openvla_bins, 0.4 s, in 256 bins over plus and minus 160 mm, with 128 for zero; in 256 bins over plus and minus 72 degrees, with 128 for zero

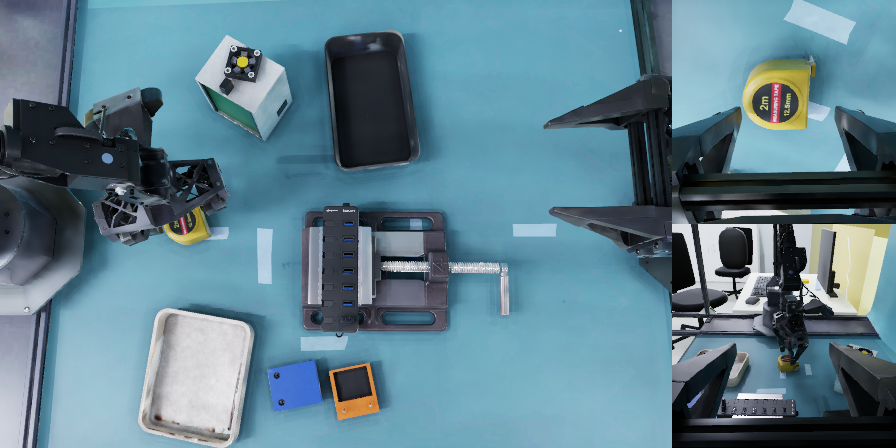R 199 -49 500, -100 0 0, 0 -98 19, 70. L -202 -11 778, 4 21 98, 93 -36 4, 70. Camera 806, -3 -22 -98

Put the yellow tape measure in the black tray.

128 128 128 128 128 128 254 128 130 138 128 128 128 255
